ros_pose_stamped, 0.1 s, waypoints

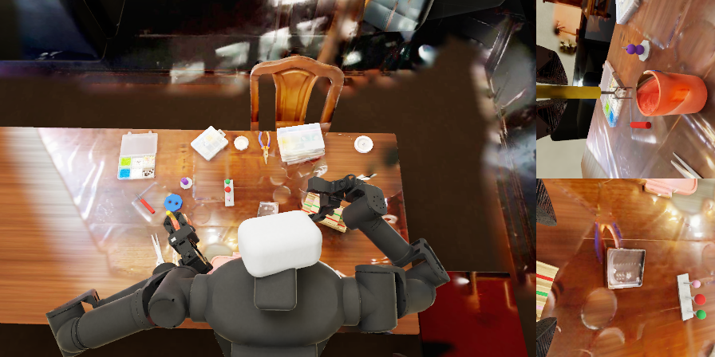R 341 -119 138, 2 52 -85, 100 -5 0, 92. L 271 362 210, 68 51 -53, -61 79 -1, 14. Camera -5 8 1345, 35 1 -94, 2 -100 -1
right_pose: {position: {x: 0.3407, y: -0.1187, z: 0.1384}, orientation: {x: -0.699, y: -0.662, z: -0.195, w: 0.187}}
right_gripper: {position: 0.0924}
left_pose: {position: {x: 0.2712, y: 0.3620, z: 0.2103}, orientation: {x: -0.281, y: 0.827, z: 0.154, w: 0.462}}
left_gripper: {position: 0.0137}

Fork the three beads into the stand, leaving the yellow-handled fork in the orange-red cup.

right_pose: {position: {x: 0.3408, y: -0.1190, z: 0.1385}, orientation: {x: -0.699, y: -0.660, z: -0.199, w: 0.189}}
left_pose: {position: {x: 0.2709, y: 0.3626, z: 0.2005}, orientation: {x: -0.280, y: 0.827, z: 0.155, w: 0.462}}
left_gripper: {position: 0.0000}
